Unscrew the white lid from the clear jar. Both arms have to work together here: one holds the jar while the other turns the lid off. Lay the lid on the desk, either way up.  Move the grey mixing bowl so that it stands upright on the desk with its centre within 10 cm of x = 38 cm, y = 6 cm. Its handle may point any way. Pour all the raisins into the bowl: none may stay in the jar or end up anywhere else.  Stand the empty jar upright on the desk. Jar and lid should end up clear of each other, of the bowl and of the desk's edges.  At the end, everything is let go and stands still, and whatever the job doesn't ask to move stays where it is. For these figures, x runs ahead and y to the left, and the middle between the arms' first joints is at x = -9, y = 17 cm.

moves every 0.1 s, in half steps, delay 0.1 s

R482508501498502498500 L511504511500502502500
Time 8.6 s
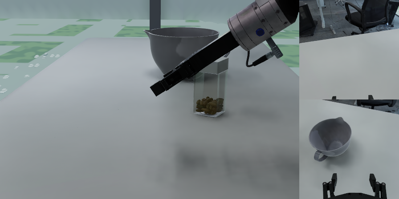C517 R572515607425560472469505595070e692486591 L505544420423559526531499595070e630531409

R464516504498506496500 L521508523502504506500
R427532492494508494500 L545516547505506510500
R397544482492512493500 L564524566507508512500
R383542459492510493500 L579532579509512513500
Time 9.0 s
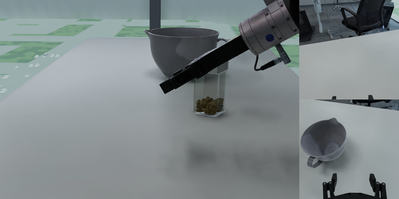C517 R562520607426563476476509597070e685489597 L511545427420553530535500594070e639532413

R380538443492510495500 L585534583509514515500
R386534433494508494500 L587536585509512515500
R393528428494506494500 L587536585509512513500
R422514443 L588536587511512513500
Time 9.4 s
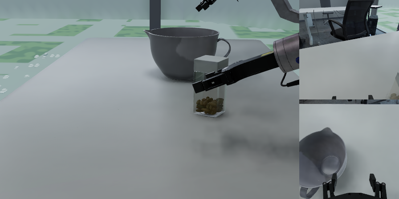C517 R539530597428566479487516598070e667496610 L527550444418539541544500590070e660527423

R450506461498502500500 L586534587511512515500
R475502482 L583538581509512511500e560450494
R492498493e491480513 L577534573509510509500e545454477
Re499478510 L560528556504510508500
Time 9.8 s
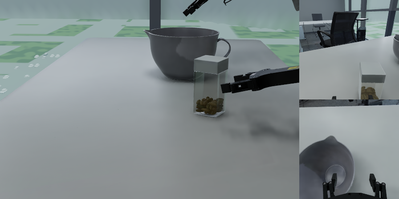C517 R530531590428566479488518598070e656496615 L543555461417526550552500586070e674518427

R502504502 L540522538502506504500
L519510517
L506504504e501496488
Le497498486
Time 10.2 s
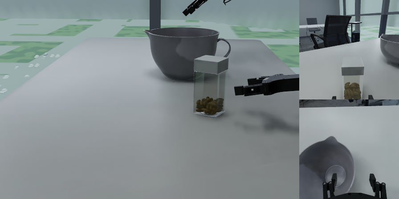C517 R530531590428566479488518598070e656494616 L550558468418522553555501584070e677515426

hold
hold
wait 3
R494510498500500500492 L489508511
R488522497500500500492 L477516519
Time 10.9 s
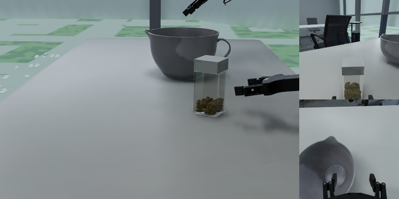C517 R530532590428566479488518598070e656494616 L550558468419522553555501584070e677514424

R479538491500498498480 L460520533500502500500
R473548490502498500484 L448522539500504500500e445544491
R473550490502500500482 L442514540e441544490
R475550489500500498489 L444508538
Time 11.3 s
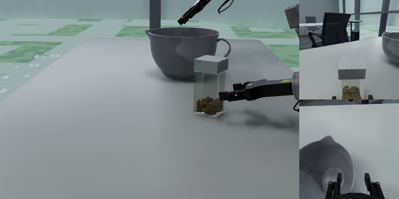C517 R525540589427566479488518598047e651491618 L542563474419523554556500583070e669522425

R477538491500498498490 L452504531
R482528495502498500495 L459502525
R490512497500500502462 L479502513500500502460e476512493
R496502498500500500464 L492500504500500502460e489504489
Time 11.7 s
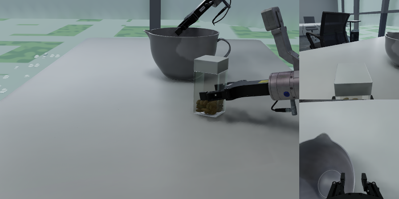C517 R521547587428566479488518598029e645488620 L533564480419523555556500583064e661528427

R498500498500500500478 L500502502500500500460
R500500498 L498502500500500500460
L500502500500500500460
L500502500500500500460
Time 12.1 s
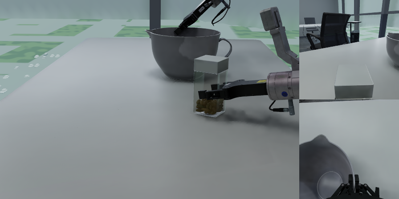C517 R521547587428566479488518598004e645488621 L533564480419522555556500583057e660528426

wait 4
R500482498 L500486500
R498464496 L500470500
R470456462500490502497 L484434501491500511490
R448462433500482500497 L470406502481498519490
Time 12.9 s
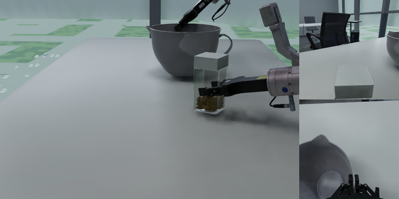C517 R520544585429566478487519597004e643489621 L532561480419523554556502583057e660528425

R453466459504488504497 L476430503489498515490
R436468444502486506497 L464450506481498523490e471510484
R422486411498478502497 L442452504466494534490e453520483
R415494395494476506497 L432448508462496540490
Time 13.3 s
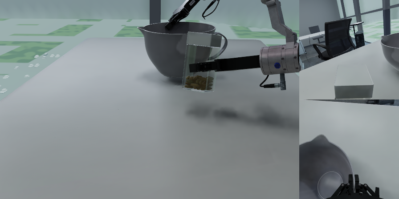C517 R513542577432569474478516596004e633491620 L527551480416521550553518583057e658529424

R422506413496482506497 L432456510462496540490
R459526448496490502497 L432460508460494539490
R485526479 L432458508460494539490
R496518500 L432458508460496541490
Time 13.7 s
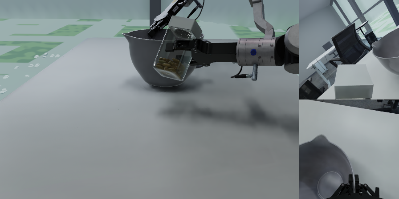C517 R500546560435566463465518592004e618505612 L512542481409508540537560571057e644534423

R500508498 L434458508460496541490
L436460508464496536490
L438462508466496534490
L454470507476496528490
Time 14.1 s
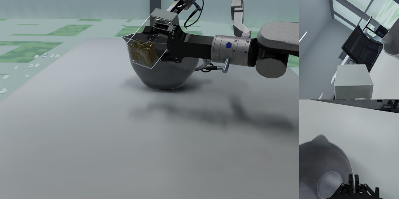C517 R499547560435566462465518592004e618506611 L498535483407494537515585551057e631536423

L470478506485498517490
L488488505493500508490
L496490500
L500494500
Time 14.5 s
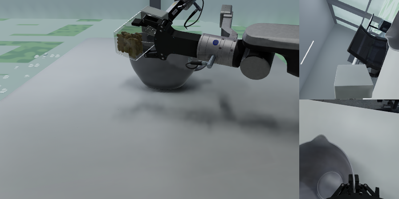C517 R499547560435566462465518592004e618506611 L493533483407489536505591542057e624536423

L500492500
L500490500
L500490502
L500492502
L500496500
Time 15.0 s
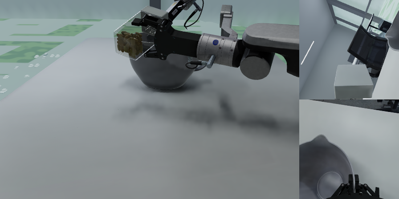C517 R499547560435566462465518592004e617506611 L493532483408488536505591541057e624536423

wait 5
R500500500500500500531
R500500500500500500532
R500498500500500500524
R500498502500500500506
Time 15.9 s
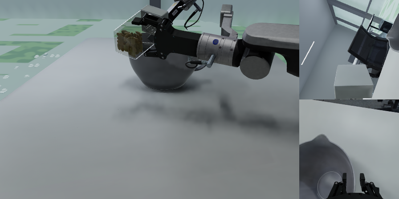C517 R499548559435566462465518592031e618506611 L493532483408488536504591542057e624536423

hold
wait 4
R500482500496502502500
R500466500494502504500
R501436484482506503500
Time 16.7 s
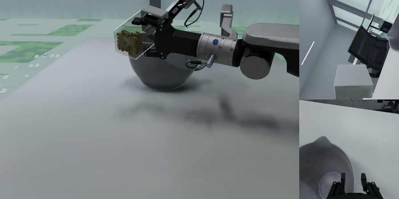C517 R499546559434565462465519592034e618506612 L493532483408488536504591542057e624536423

R504412468470510502500
R511432425459510492511
R521466392453508481511
R524478372450506477514
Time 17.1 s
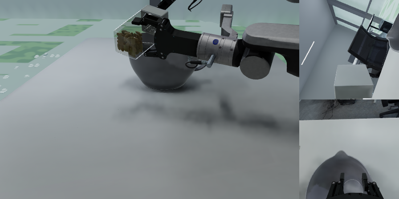C517 R501531549433557452474542587041e618510608 L493532483408488536504591542057e624536423

R520476375450508477509
R522474372450508477513
R522474374450508475509e486546437
R523476380452506477512e490542436
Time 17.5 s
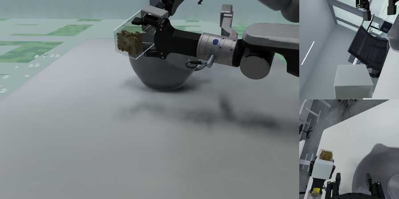C517 R505527527439550439487571570055e615522596 L493532483408488536504591542057e624536423

R521480386457506479508
R517486415469504484507
R512492441479502489500
R506496474490500495500
